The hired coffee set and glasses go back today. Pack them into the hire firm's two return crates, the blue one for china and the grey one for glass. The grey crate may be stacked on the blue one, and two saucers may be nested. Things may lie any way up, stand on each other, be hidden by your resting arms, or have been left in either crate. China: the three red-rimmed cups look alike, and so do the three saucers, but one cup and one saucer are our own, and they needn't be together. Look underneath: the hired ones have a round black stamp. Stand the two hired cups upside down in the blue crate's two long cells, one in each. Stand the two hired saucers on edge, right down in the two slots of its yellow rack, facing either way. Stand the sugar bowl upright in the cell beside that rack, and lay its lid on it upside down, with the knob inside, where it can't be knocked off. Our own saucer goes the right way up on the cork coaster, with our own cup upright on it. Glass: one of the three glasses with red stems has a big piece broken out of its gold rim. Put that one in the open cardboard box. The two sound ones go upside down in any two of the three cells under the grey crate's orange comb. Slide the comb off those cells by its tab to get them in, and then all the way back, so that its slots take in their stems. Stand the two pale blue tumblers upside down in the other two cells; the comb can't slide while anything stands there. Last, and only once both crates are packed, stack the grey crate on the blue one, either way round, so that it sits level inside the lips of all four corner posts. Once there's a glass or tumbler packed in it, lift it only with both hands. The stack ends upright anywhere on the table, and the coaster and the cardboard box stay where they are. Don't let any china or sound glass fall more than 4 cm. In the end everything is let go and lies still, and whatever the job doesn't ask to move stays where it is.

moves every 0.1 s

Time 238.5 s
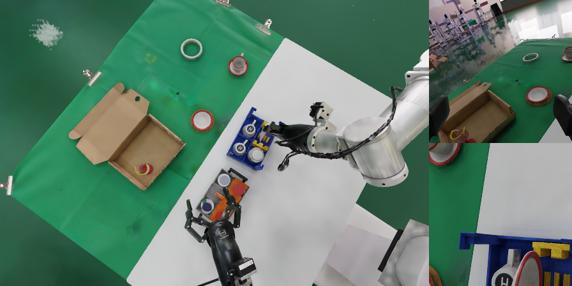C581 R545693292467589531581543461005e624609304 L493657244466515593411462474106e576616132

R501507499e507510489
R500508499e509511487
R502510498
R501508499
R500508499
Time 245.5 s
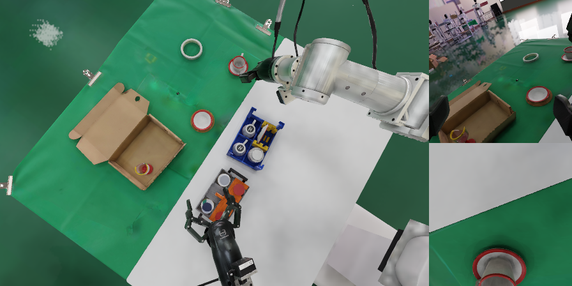C581 R531690349477586545414504450074e613619290 L493657244466515593411462474106e576616132

R499504505499505502500
R499506503499505502500
R498505505499505502500
R498505504499504502500e497498503
R499502502499503501500
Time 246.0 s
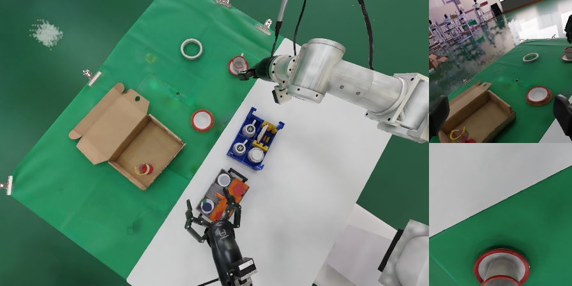C581 R531693351478586545410500457074e612619289 L493657244466515593411462474106e576616132

R500500501
hold
hold
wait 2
R497508507
R495516514
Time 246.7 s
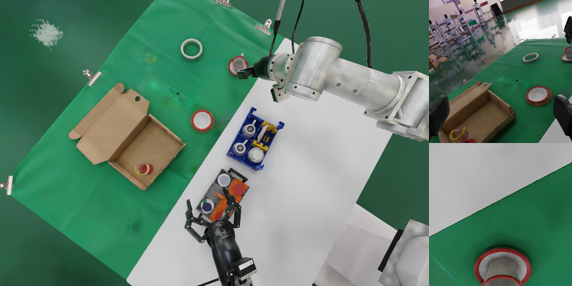C581 R530695353478587545410500457074e610618290 L493657244466515593411462474106e576616132

R494521521
R492524524
R496515515
R496515515
R491521520
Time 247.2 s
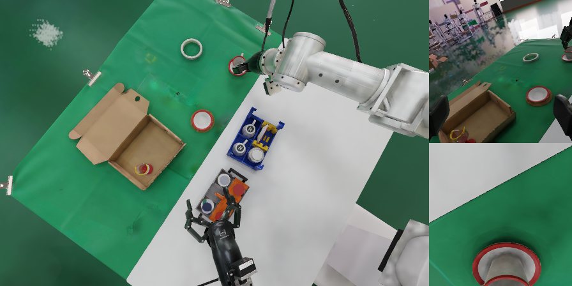C581 R526705363478587545410500457074e604615292 L493657244466515593411462474106e576616132

R496515515
R498513510
R494516511
R496518510
R497516508
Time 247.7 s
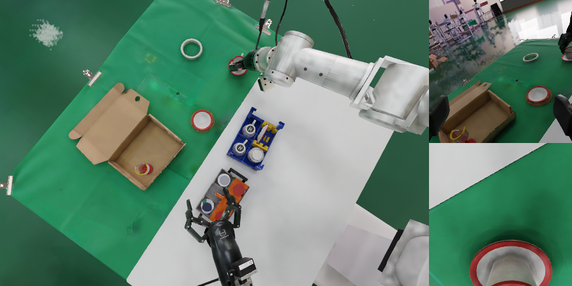C581 R524713369478587545410500457074e597611294 L493657244466515593411462474106e576616132

R498509504
R499502501
R499500500500500501466
R499500500500499501466
R500500501500500500476
